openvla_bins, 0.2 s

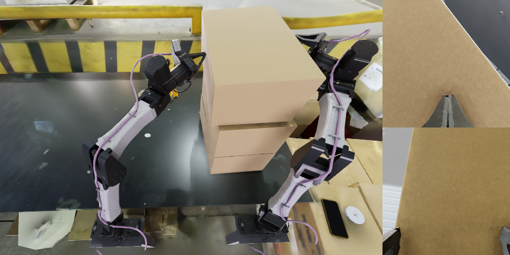R 361 -280 578, -75 -57 33, 0 50 87, 89. L 40 -259 578, 74 -65 15, 19 -2 -98, 0. Camera 839, 0 -63 -78

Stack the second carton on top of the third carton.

134 128 132 126 129 131 254 132 130 130 128 128 129 0
